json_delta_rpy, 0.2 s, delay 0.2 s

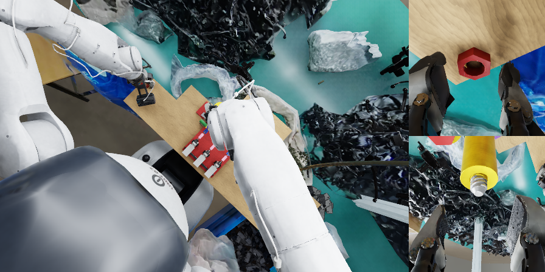R 368 18 379, 19 23 -96, -86 51 -5, 62. L 284 370 63, 0 1 -100, -83 56 1, 49. Camera 241 -31 985, 6 6 -100, 69 -73 0

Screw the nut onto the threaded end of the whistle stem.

{"right": {"grip": 0.53}, "left": {"position": {"x": 0.1, "y": 0.2, "z": -0.3}}}
